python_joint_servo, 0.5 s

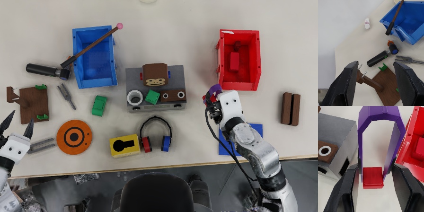R joints -23 -50 -7 -30 67 59 -13, 327 -156 110, 81 30 -50, 35 -94 1, 35. L joints 10 46 54 -17 -15 11 -52, 261 331 185, 95 -18 -26, -30 -74 -61, 42. Camera 89 -1 922, 26 0 -97, -2 -100 0
right.servo_j([-0.407, -0.871, -0.119, -0.521, 1.173, 1.033, -0.227])
right.gripper.move(0.035)
left.servo_j([0.168, 0.810, 0.949, -0.300, -0.253, 0.193, -0.903])
left.gripper.move(0.042)

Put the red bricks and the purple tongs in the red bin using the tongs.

right.servo_j([-0.871, -0.858, -0.071, -0.004, 1.248, 1.264, -0.536])
right.gripper.move(0.024)
left.gripper.move(0.043)
